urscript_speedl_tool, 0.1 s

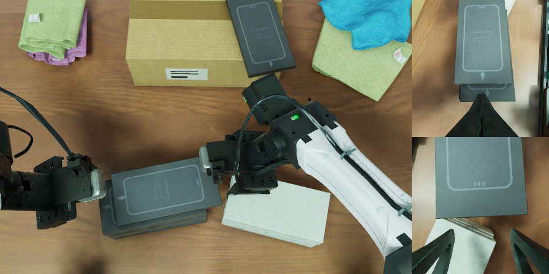R 42 773 210, -49 87 -9, -16 2 99, 61. L -192 727 163, 61 78 13, 18 2 -98, 0. Camera 904, 0 94 35, 100 0 0

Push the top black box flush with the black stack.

speedl(in_tool([0.004, 0.003, 0.001, 0.01, 0.02, 0.00]), a=5) # right
rq_move(80) # right
speedl(in_tool([0.000, 0.000, 0.000, 0.00, 0.00, 0.00]), a=5) # left
rq_move(255) # left
